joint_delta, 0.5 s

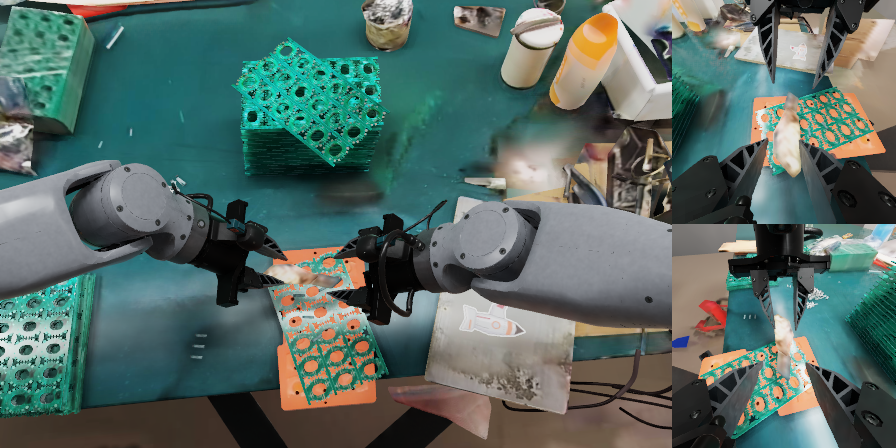R joints 5 -49 -50 -101 67 -6 18, 349 -12 110, 5 73 -68, 100 -6 0, 50. L joints 33 -32 0 -100 -38 17 -35, 354 73 84, 6 -64 -77, -100 -10 0, 33. Camera 101 -39 858, 40 5 -92, 12 -99 0

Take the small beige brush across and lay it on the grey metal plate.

R498495503501503502496501 L495476500507509505493482
